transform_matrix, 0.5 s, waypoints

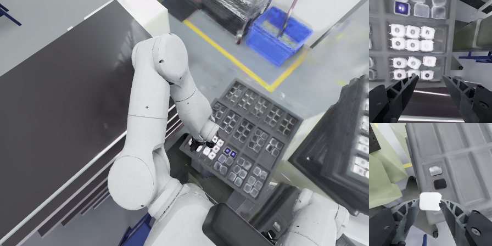R 73 -445 34, 29 -19 -94, -42 -91 6, 43. L 214 153 112, -11 -6 -99, -99 -11 12, 51. Camera 93 144 939, 19 16 -97, 65 -76 0
right matrix: 0.861 -0.415 0.294 0.073 -0.372 -0.908 -0.194 -0.445 0.347 0.057 -0.936 0.034; gripper: 0.043
left matrix: 0.117 -0.987 -0.111 0.214 -0.992 -0.112 -0.056 0.153 0.043 0.116 -0.992 0.112; gripper: 0.051

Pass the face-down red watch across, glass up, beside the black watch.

right matrix: 0.929 -0.151 0.337 0.056 -0.125 -0.987 -0.097 -0.490 0.348 0.048 -0.936 0.014; gripper: 0.000
left matrix: -0.035 -0.999 -0.030 0.207 -0.996 0.033 0.080 0.143 -0.079 0.033 -0.996 0.074
